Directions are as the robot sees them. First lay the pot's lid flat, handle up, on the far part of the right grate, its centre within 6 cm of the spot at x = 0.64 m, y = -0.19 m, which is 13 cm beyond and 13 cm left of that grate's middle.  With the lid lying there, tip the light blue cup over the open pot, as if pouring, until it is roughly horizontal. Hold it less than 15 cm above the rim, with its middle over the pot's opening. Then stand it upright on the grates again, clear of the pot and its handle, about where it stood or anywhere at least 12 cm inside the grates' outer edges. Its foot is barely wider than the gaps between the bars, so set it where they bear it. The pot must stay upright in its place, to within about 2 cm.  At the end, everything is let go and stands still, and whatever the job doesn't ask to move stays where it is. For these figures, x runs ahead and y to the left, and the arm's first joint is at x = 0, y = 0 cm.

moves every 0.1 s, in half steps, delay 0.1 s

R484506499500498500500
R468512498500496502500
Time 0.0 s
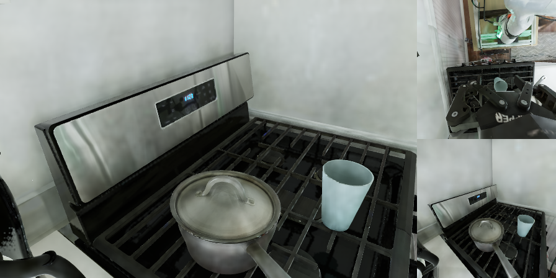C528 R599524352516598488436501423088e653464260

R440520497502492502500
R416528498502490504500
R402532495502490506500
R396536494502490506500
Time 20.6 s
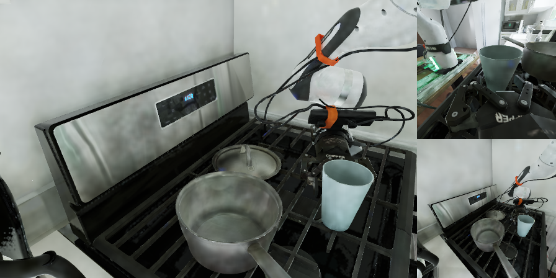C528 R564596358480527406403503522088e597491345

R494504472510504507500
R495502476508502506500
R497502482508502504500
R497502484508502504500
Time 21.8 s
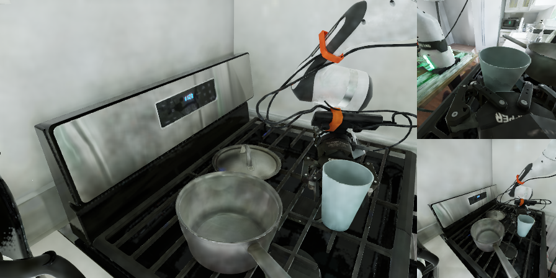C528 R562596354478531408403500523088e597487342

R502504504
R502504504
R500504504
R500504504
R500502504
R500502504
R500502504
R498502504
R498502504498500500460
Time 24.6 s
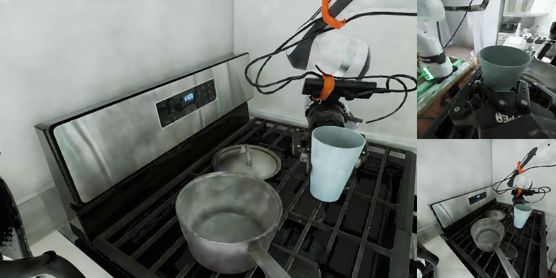C528 R552575354477531408403498524072e598479334

R407426441497502490490
R415446445495502488490
R444466459495504490490
R442476465495508480490
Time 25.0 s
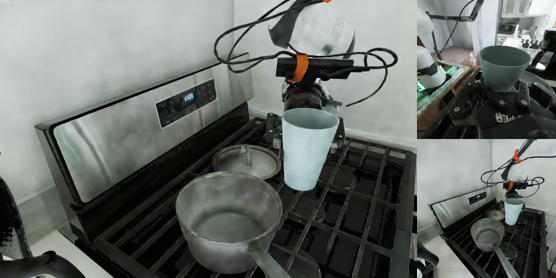C528 R537565348478530407403500523072e596475328

R434482468494510472490
R441486475496510472490
R445492477496512466490
R451496479494514458490
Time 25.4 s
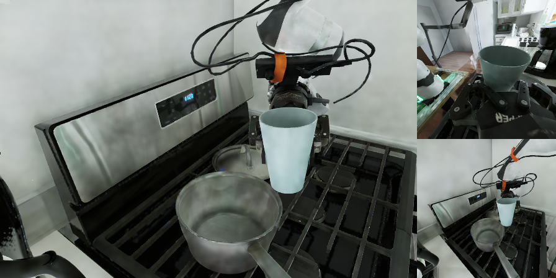C528 R529563344478529407404511526072e594474327

R459498486493518450490
R467498488491518447490
R470498490489518445490
R474500493489518445490
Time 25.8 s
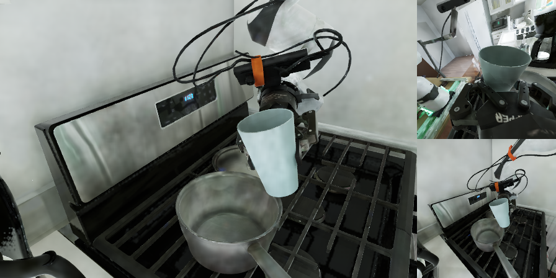C528 R523562342478530407411533532072e592475326

R474500493489520443490
R474500493489520443490
R474500493489520443490
R476500493491518445490
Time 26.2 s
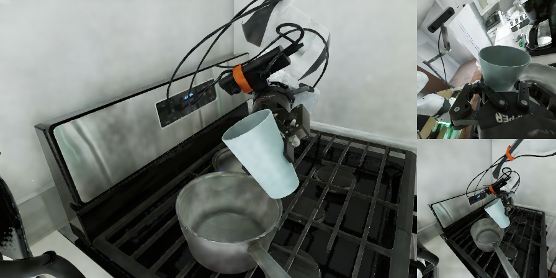C528 R520562341478529407426556536072e590475325

R476500493491518445490
R474500495491518445490
R474498495489520443490
R474500495489520443490
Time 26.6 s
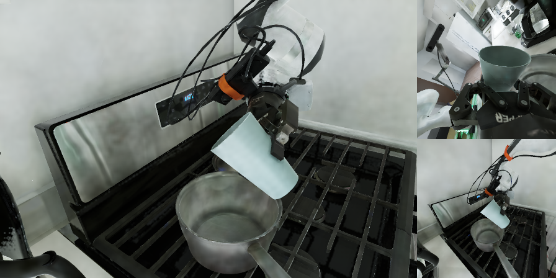C528 R517562339478529407445575537072e589476325

R474500495489520443490
R474500493491520445490
R480500495494514460490
R482498495494514460490
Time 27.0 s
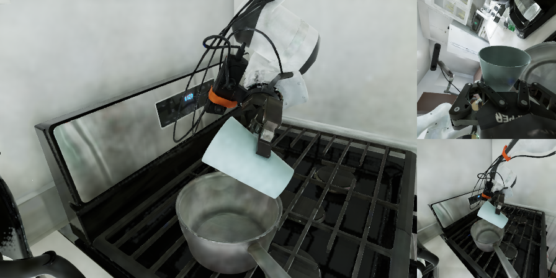C528 R514562339478529407470589535072e587476324

R482498495492516456490
R482498497491518449490
R482498497491518447490
R482500497491518447490
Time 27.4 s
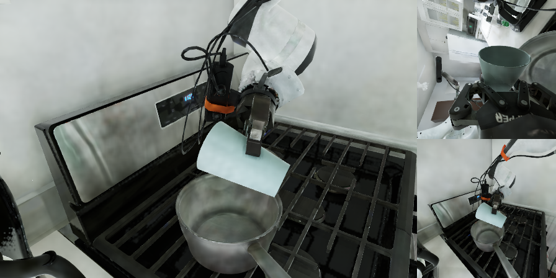C528 R512562338478530407491594532072e586477324

R484498497491518447490
R486498497492516458490
R490498497494514466490
R492498500497510478490
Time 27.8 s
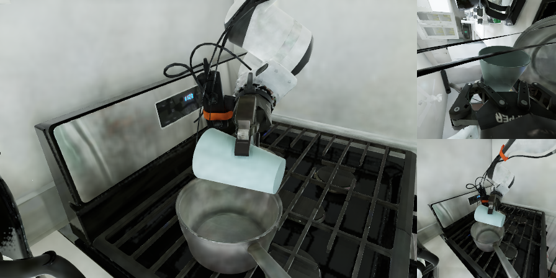C528 R510563337478530407515595527072e585477324

R494498500499506486490
R494498500500504492490
R494498500500504494490
R494498498
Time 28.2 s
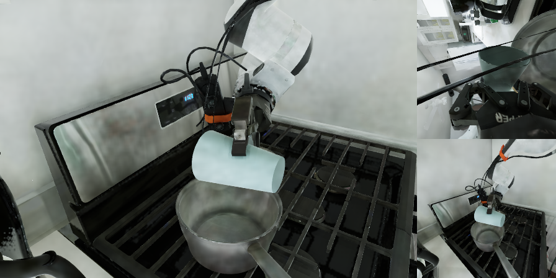C528 R510563338478530407521594525072e585477324

R494496498
R496496498
R498496498
hold
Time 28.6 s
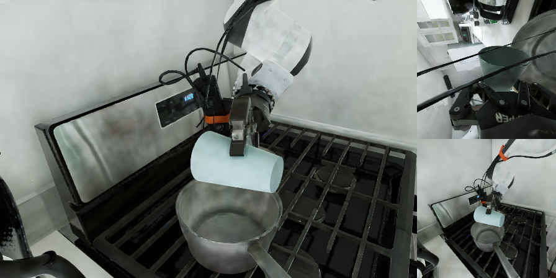C528 R509563338477530407523594525072e585477323

R500496500
R502496498
R502496498
R502496498
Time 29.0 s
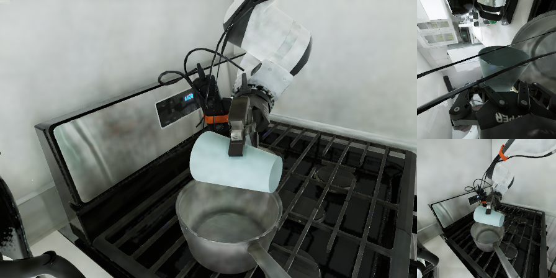C528 R509563338477530408523594525072e585477323

R502498498
hold
R502502496
R502502496
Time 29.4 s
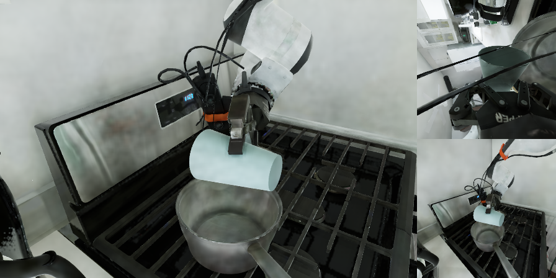C528 R509562338477531408523594525072e585477323

R502502496
R502502496503496512490
R502500498507492524490
R502500498515480559490
R502500498521470585490
R504500496526462608490
